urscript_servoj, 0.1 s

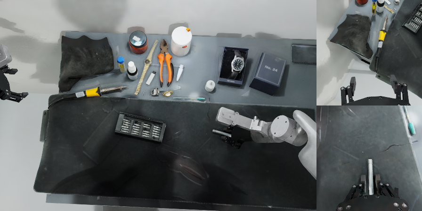R joints 71 72 -99 -102 40 21 42, 376 -219 18, 12 49 -86, 97 -23 0, 20. L joints -98 76 100 -76 -42 22 -71, 460 393 202, 29 -50 -82, -87 -50 0, 70. Camera 142 -10 1208, 26 1 -97, 4 -100 0
servoj([1.2476, 1.2514, -1.7247, -1.7752, 0.6903, 0.3672, 0.7332]) # right
rq_move(183) # right
servoj([-1.7157, 1.3279, 1.7403, -1.3343, -0.7353, 0.3888, -1.2430]) # left
rq_move(1) # left

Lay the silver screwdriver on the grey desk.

servoj([1.2422, 1.2431, -1.7264, -1.7665, 0.6904, 0.3629, 0.7281]) # right
rq_move(228) # right
rq_move(0) # left
